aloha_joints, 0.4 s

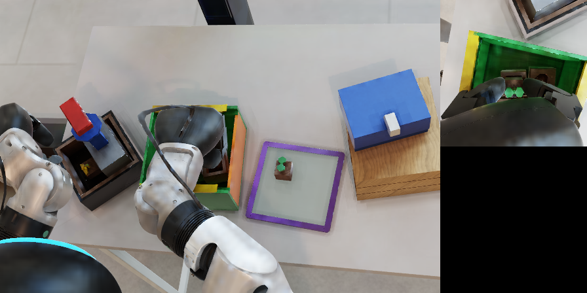R joints -59 16 52 53 -33 56 6, 339 81 53, -10 26 -96, 97 23 -4, 21, tips -20 75 128, -21 101 123, -51 43 53. L joints -31 32 -20 7 62 74 -40, 326 261 106, 15 -22 -96, 78 62 -2, 26, tips 20 64 126, 15 91 124, 47 33 51. Camera 1 -199 854, 40 25 -88, 12 -97 -23
[-0.543, 0.553, -0.351, 0.120, 1.089, 1.293, -0.696, 0.26, 0.020, 0.064, 0.126, 0.015, 0.091, 0.124, 0.047, 0.033, 0.051, -1.024, 0.278, 0.908, 0.918, -0.567, 0.974, 0.113, 0.21, -0.020, 0.075, 0.128, -0.021, 0.101, 0.123, -0.051, 0.043, 0.053]

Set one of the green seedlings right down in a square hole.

[-0.543, 0.553, -0.351, 0.120, 1.089, 1.293, -0.696, 0.32, 0.020, 0.064, 0.126, 0.015, 0.092, 0.124, 0.047, 0.033, 0.051, -1.024, 0.283, 0.903, 0.930, -0.564, 0.968, 0.107, 0.17, -0.020, 0.074, 0.128, -0.021, 0.101, 0.123, -0.051, 0.043, 0.053]
